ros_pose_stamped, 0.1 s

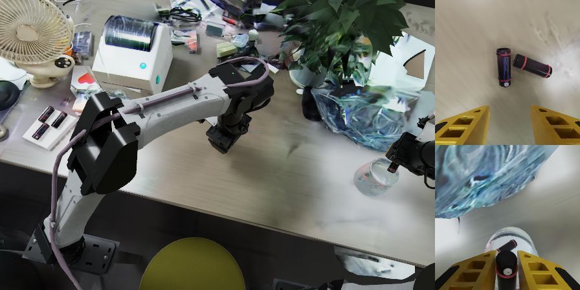R 369 -440 134, 39 -15 -91, -36 -93 0, 17. L 345 -12 75, 6 -6 -100, 89 -44 8, 38. Camera 24 -7 698, 43 3 -90, 20 -98 7
right_pose: {position: {x: 0.3695, y: -0.4403, z: 0.1337}, orientation: {x: 0.961, y: -0.177, z: 0.209, w: 0.038}}
right_gripper: {position: 0.0173}
left_pose: {position: {x: 0.3445, y: -0.0119, z: 0.0745}, orientation: {x: 0.850, y: 0.525, z: 0.012, w: 0.042}}
left_gripper: {position: 0.0376}

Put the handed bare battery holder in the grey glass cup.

right_pose: {position: {x: 0.3629, y: -0.4388, z: 0.1290}, orientation: {x: 0.945, y: -0.175, z: 0.273, w: 0.050}}
right_gripper: {position: 0.0037}
left_pose: {position: {x: 0.3433, y: -0.0112, z: 0.0676}, orientation: {x: 0.850, y: 0.524, z: 0.012, w: 0.041}}
left_gripper: {position: 0.0385}
